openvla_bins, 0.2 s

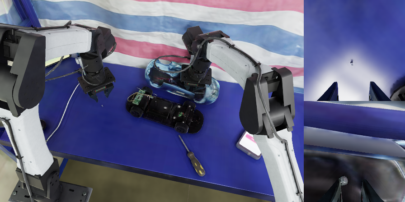R 143 -51 873, -7 45 89, 99 13 2, 24. L -173 -16 803, -2 61 79, 86 -40 33, 35. Camera 698, 1 -59 -81

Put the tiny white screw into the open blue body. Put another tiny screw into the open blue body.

128 117 112 134 127 129 62 128 128 128 128 128 128 90
